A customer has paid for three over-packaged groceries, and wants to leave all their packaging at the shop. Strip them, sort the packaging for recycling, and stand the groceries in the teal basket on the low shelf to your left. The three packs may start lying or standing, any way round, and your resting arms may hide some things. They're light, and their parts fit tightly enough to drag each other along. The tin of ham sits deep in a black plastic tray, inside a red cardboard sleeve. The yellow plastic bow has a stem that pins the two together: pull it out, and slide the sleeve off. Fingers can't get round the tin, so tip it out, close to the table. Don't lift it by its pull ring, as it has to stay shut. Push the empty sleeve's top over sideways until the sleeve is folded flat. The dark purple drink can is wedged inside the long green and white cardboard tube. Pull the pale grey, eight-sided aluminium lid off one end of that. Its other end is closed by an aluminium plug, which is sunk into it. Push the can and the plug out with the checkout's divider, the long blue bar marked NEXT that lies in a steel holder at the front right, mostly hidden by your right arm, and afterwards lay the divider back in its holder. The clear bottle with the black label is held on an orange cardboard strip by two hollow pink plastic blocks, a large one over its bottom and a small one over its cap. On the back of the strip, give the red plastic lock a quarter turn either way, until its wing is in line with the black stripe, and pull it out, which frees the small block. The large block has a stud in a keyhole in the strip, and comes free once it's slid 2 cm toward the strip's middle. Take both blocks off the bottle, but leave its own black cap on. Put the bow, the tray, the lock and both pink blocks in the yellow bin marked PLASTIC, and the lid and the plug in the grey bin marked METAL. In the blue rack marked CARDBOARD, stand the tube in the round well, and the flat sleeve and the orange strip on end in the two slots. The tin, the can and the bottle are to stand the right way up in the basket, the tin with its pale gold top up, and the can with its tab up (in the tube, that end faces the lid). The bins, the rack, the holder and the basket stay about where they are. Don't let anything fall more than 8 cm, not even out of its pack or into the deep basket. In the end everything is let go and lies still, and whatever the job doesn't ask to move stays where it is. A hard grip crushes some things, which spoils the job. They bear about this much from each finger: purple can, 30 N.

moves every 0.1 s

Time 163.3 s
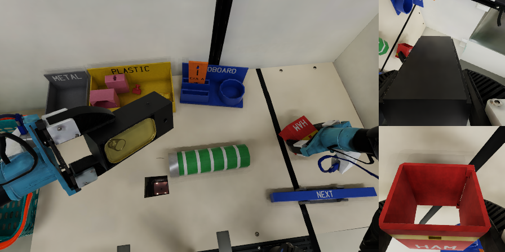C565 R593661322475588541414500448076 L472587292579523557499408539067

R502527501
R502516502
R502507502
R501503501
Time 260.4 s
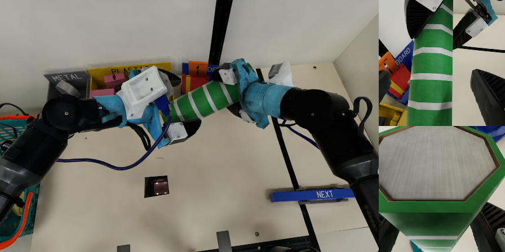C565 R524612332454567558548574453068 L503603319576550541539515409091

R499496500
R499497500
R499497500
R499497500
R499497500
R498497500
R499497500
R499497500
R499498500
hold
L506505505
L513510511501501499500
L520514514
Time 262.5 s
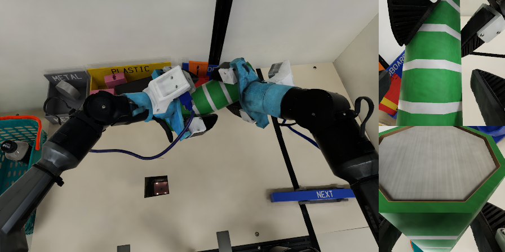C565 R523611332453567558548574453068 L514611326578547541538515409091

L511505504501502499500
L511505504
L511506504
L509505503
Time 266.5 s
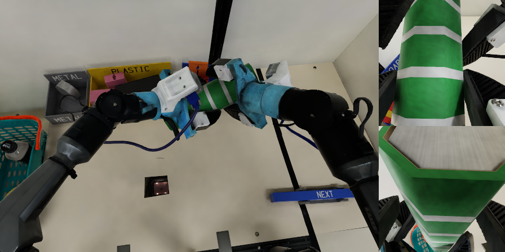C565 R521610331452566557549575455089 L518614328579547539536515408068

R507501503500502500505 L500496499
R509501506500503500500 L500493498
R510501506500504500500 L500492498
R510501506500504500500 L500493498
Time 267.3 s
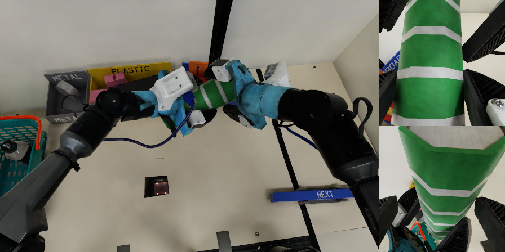C565 R521611331451567556550574455091 L515619332579547538536514408068

R522500509501507499500 L481522519501499501490
R533499512501509497500 L486518512500499501490
R557504517501514493500 L492517502498499503490
R579511521500518490500 L496520495496500504490
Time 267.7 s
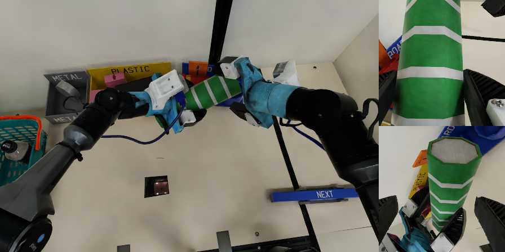C565 R528610333456567560549574453091 L510629336577551538537512408068

R592520520498521487494 L499523489495501506490
R596527515496521486494 L502526484494502507490
R597535506492520486492 L505522479495504507490
R596540499490520487495 L507517478495504506490
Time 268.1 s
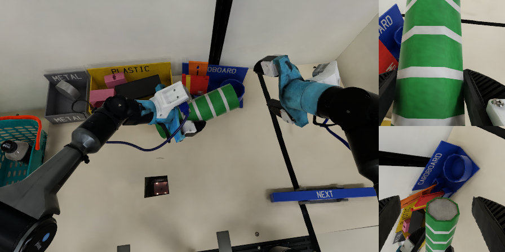C565 R555615337478572565547567442084 L511639331574559532534507406068

R595544490487519487493 L508512477496504505490
R593547483485519488495 L509509477496504505490
R591547474484518489493 L508507477497504505490
R590546468483518490495 L508506477497505505490
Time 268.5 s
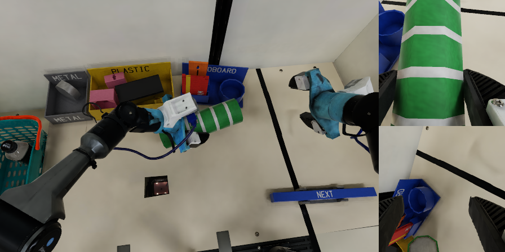C565 R581626333498582558542553427076 L514645324572565525530504405068

R587544459483518491493 L507504476498505505490
R584543454482518491495 L506502477498505505490
R579542446481518493493 L505501477499504505490
R576542440480518494495 L505498477500504505490
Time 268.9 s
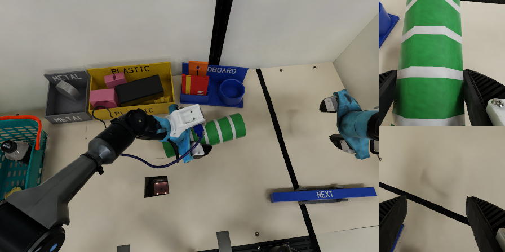C565 R605636320513589543532537413068 L516649317568571518525501403068

R570540433480517495500 L504496478500504505490
R565539428479517496500 L504495479500504504490
R558536424479516498500 L502496480500503504490
R552535421479516499500 L501498481500503505490
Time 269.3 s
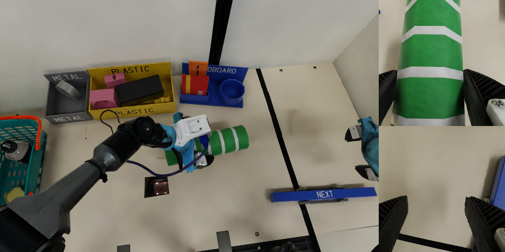C565 R622645303522594525520521404067 L518651311565574514521500402068

R542533427481514500500 L500499483500502505490
R534532434483513500500 L499499486500502504490
R524528451487509500500 L499501491
R517523464491507501500 L499504495
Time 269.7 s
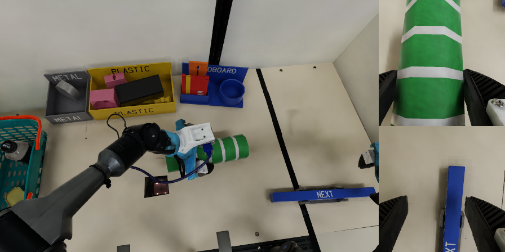C565 R632653284523597506509504401067 L518655305561578510519498402068

R512516476494505500500 L499512498
R510512483496504500500 L500520501503501500490
R509509486497504499500 L500523503503501500490
R509509487497504499500 L500523503
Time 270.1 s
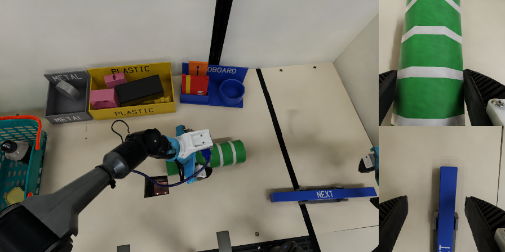C565 R632654282523597504508503400067 L518662304561579510519498402068

R509509487498504499500 L500512503503500499490
R509508487498504500500 L500504503
R508508487497504500500 L498504501
R508508487497504500500 L498504500
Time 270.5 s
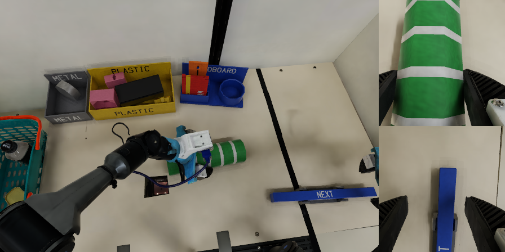C565 R633654282523597504508503400067 L519663305562577511519499402068

R507508488498504500500 L497505500
R507508488498504500500 L497505500
R507508488498504500500 L497504500
R508507488498504500500 L497504500
R507508488498504500500 L497504500
R507508488498504500500 L497504500
R507507488498504500500 L497505500
R507507488498504500500 L497504500
R507508488498504500500 L497504500
R507508488498504500500 L497504500
R507507488498504500500 L497504500
R507507488498504500500 L497504500
R507508488497504500500 L497504500
R507508488498504500500 L497504500
R507507488498504500500 L498504500
R507507488498504500500 L497504500
R507508488498504500500 L497504500
R507508488498504500500 L497504500
R507507488498504500500 L497504500
R507507488498504500500 L497504500
R507508488498504500500 L497504500
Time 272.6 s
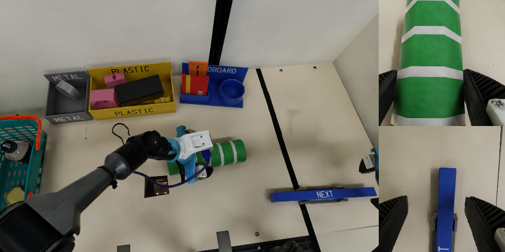C565 R633655282523597504508503400067 L519663305562577512519500402068

R514516486497504500500 L497504500
R521525484497504499500 L498504500
R524534484497505499500 L498504500
R523538484497504499500 L497504500
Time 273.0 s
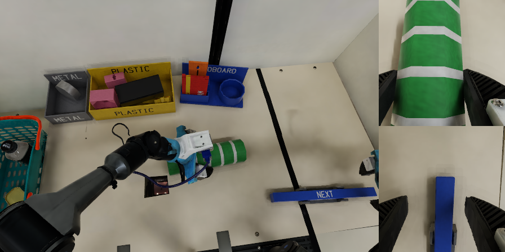C565 R637660281523597504507502400067 L519663305562577512519500402068

R519537485497504499500 L497503500
R516535486497504499500 L497504500
R512525486497504499500 L497504500
R509516486498504500500 L497504500
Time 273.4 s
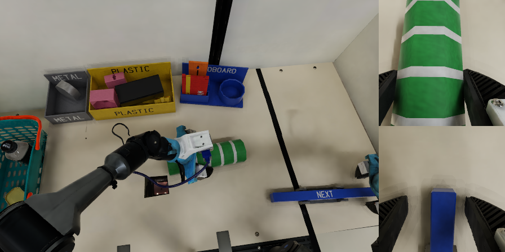C565 R640668281524597502507501400067 L519663305562577512519500402068

R507510486498504500460 L498504500
R506508486498504500460 L497504500
R505508487498504500460 L497504500
R505508487498504500465 L498504500
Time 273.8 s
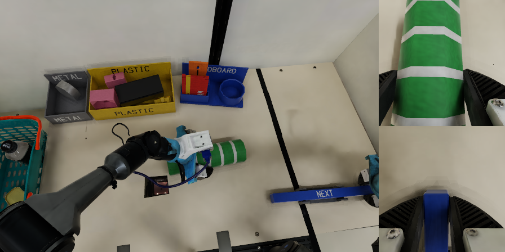C565 R640669280524597502507500400026 L519663305562577512519500402068

R506508487498504500474 L497504500
R505508487498504500474 L497504500
R505508487498504500474 L498504500
R504494489499504500490 L497504500
R503480491499503500490 L497504500
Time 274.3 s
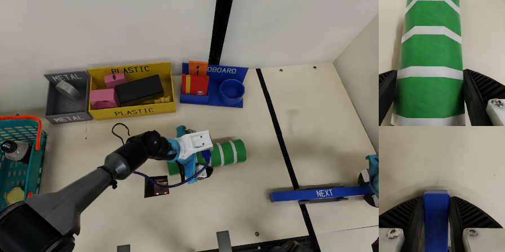C565 R640668280524597502507500400026 L519663305562577512519500402068

R501466493 L497504500
R501457495500502500490 L497504500
R495473512499501502490 L497504500
R489492528498499504490 L497504500
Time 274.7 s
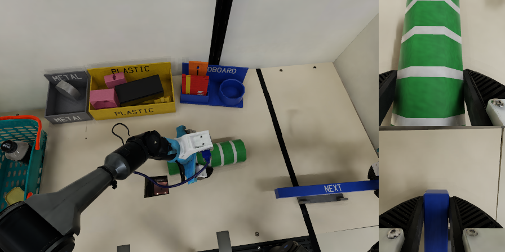C565 R638656284523597503510501400026 L519663305563577512519500402068

R486507549498498503490 L497504500
R486516559498499502490 L497504500
R487517564499500500490 L498504500
R488516563500500498490 L497504500
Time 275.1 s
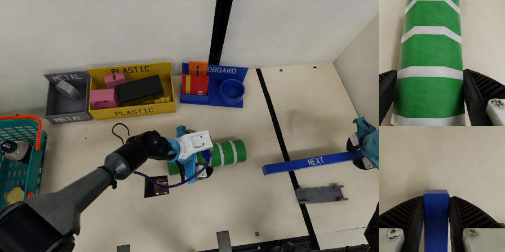C565 R630659308521598506518502402026 L519663305563577512519500402068

R490514552499501497490 L498504500
R491514543499502497490 L497504500
R496516526498503498490 L497503500
R501518513497504498490 L497504500
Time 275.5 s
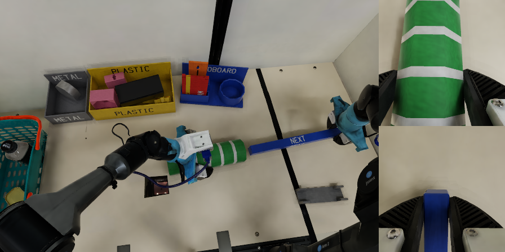C565 R624662325522597509522504402026 L519663305563577512519500402068

R508514501497505498490 L497504500
R512509495497505498490 L497503500
R514505492498505498490 L497504500
R514503492498504498490 L497504500
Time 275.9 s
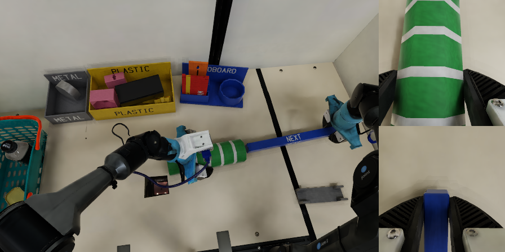C565 R622665327522597507521503402026 L519663305563577512519500402068

R514503491498504498490 L497504500
R514503491498504498490 L497504500
R514504491498504498490 L497504500
R514504491498504498490 L497504500
R514503491498504498490 L497504500
R513504491498504499490 L498503500
R513504491498504499490 L498503500
R514504491498504498490 L498503500
R513504491498505498490 L498503500
R513504491498505499490 L498503500
R514504491498504499490 L498503500
R514504491498504498490 L498503500
R513504491498504498490 L498503500
R513504490498505499490 L498503500
R513504490498504499490 L498503500
R513504490498504499490 L498503500
R513504491498504499490 L498503500
R513504490498504499490 L498503500
R513504491498504499490 L498503500
R513504491498504499490 L498503500
R513504491498504499490 L498503500
R502504489497504499490 L498503500
R490504488497503499490 L498503500
R478504487497502499490 L498503500
R470503486498502499490 L498503500
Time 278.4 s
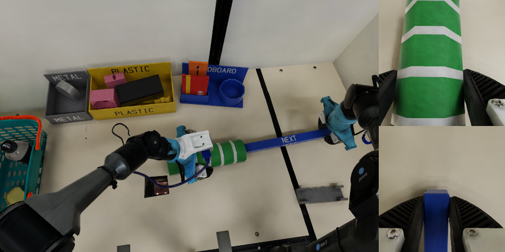C565 R618665325522597505521501402026 L519663305563577512519500402068

R469502486499503499490 L498503500
R465504485499503500490 L498503500
R459507485498502501490 L498503499
R455508485497503502490 L499503499
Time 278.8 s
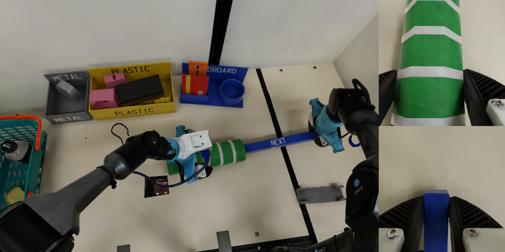C565 R607664323524597506522501402026 L518663306562577513519501402068

R457507486498503502490 L500503498
R461505486499504501490 L500503498
R462505485499504501490 L500503498
R462505485498504500490 L500503498
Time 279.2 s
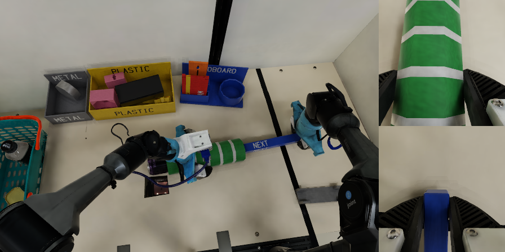C565 R593664321523597506522501402026 L518663306562577513519501402068

R463505485498504500490 L500503498
R463504484498504500490 L500503498
R464504484498504500490 L500503497
R464504484499504500490 L500503497
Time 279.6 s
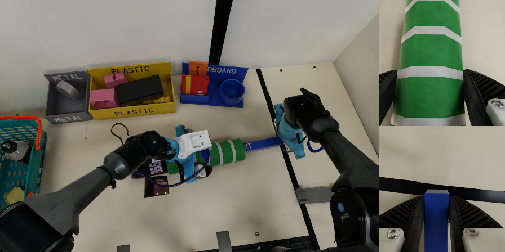C565 R580664318523597506522500403026 L518663306562577513519501402068

R464504485499504500490 L500503497
R466504485499504500490 L500503497
R478504488499504500490 L500503497
R481503489499505500490 L500503497
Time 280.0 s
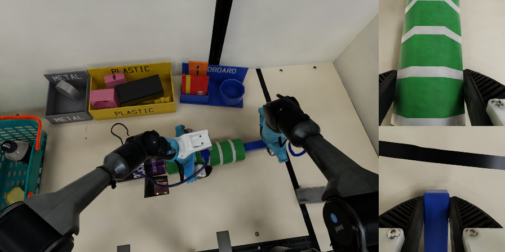C565 R569665316523597506522500403026 L518663306562577513519501402068

R484503490499504500490 L501503497
R484503490499504500490 L501503497
R488503491499504500490 L500503497
R492502492498504499490 L500503497
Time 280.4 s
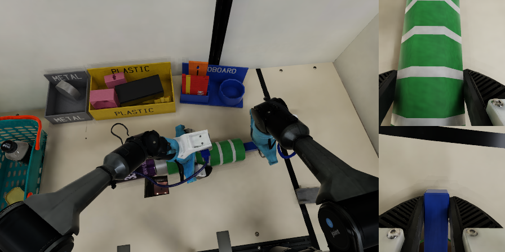C565 R562665315522597506522501402026 L518663306562577513519501402068

R495502492498504499490 L500503497
R497502493499504499490 L500503497
R497502495499503500490 L501503497
R497502496499503500490 L500503497
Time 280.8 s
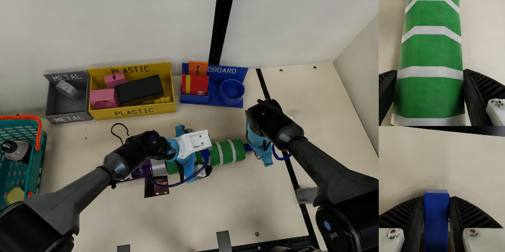C565 R559665313522597505521500402026 L518663306562577513519501402068

R497502496499503499490 L501503497
R499502496499503499490 L501503497
R502502497499503499490 L500502497
R505502498 L500503497
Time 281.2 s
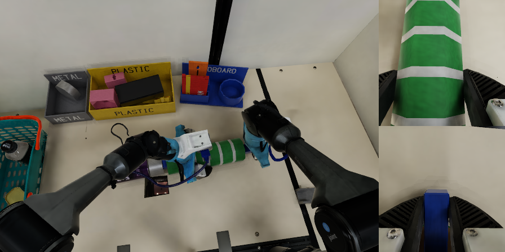C565 R557665313522597505521500402026 L518663306562577513519501402068

R505502499 L501503497
R505502499 L500503497
R505502499 L500503497
R505502499 L501503497
R504502499 L500503497
R504502499 L501503497
R504502499 L501503497
R505502499 L500503497
R505502499 L500503497
R503502499 L500503497
R503502499 L501503497
R503502499 L501503497
R503502500 L500503497
R503502500 L500503497
R503501500 L501503497
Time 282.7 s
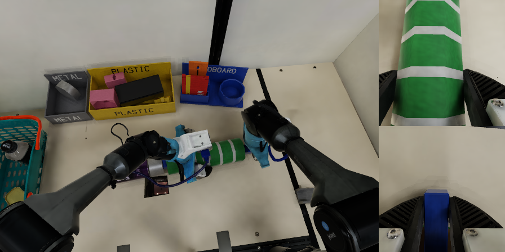C565 R557665312523597504520499402026 L518663306562577513519501402068

R503501500 L500503497
R503501500 L500503497
R503500500 L501503497
R503500500 L501503497
R503501500 L500503497
R503501500 L500503497
R503501500 L501503497
R517501503 L501502497
R532500506 L500503497
R553501511 L501503497
R565501515 L501503497
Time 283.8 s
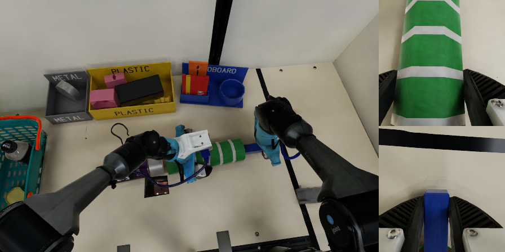C565 R568665314523597502517498402026 L518663306562577513519501402068

R572500517 L500503497
R574500519502498499490 L500502497
R574500520503497499490 L501503497
R574500520503497499490 L501503497
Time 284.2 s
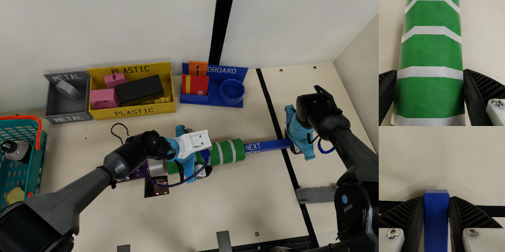C565 R592665318523597501517497401026 L518663306562577513519501402068

R574499520502497499490 L500503497
R573499520 L500503497
R567499517 L501503497
R560499514 L500503497
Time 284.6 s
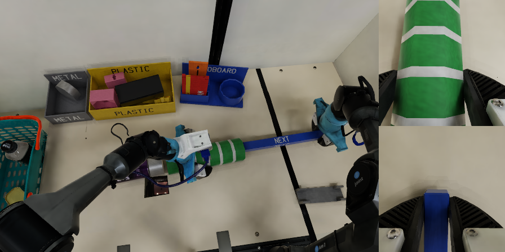C565 R615665325523597504519499402026 L518663306562577513519501402068

R546500509 L500503497
R536500505 L500503497
R520500502 L501503497499501501525
R510500500 L501503497499501501525
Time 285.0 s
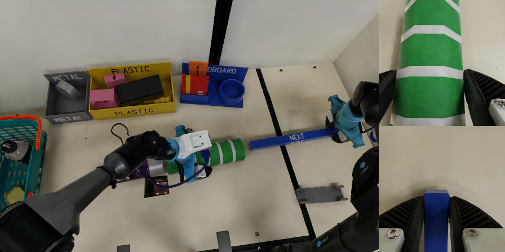C565 R625666327523597504519500402026 L518663306562577513519501402071

R504500499 L500502497499500500520
R503500499 L502494500
R504500499 L504488503
R504499499 L505486505502500497500
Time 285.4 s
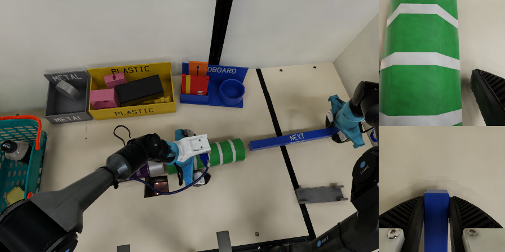C565 R625666327523597504520499402026 L517668304560580510518499402091

R504499499 L505486504502500497500
R503490498 L495474502502499497500
R503481498 L485462500502499497500
R504473497 L473446500500496497500
